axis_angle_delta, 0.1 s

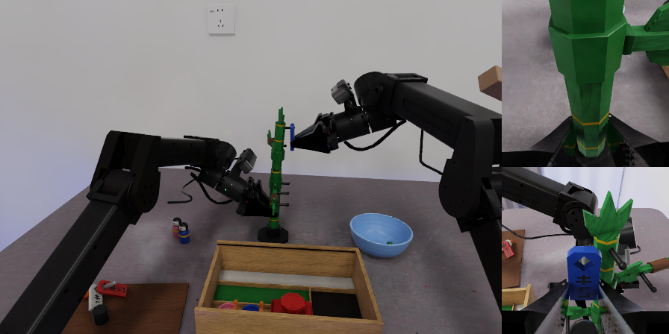R 491 -7 258, 4 93 -37, 100 -4 1, 24. L 520 39 75, 1 -86 -51, -100 -1 -2, 24. Camera -195 -17 478, 92 14 -38, 15 -99 0

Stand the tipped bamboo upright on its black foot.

right position: 0.0 0.0 0.0; rotation: 0.42 0.08 0.90 0.1; gripper: 1.3
left position: -0.4 -0.5 -0.3; rotation: -0.73 0.57 -0.37 1.6; gripper: 1.2
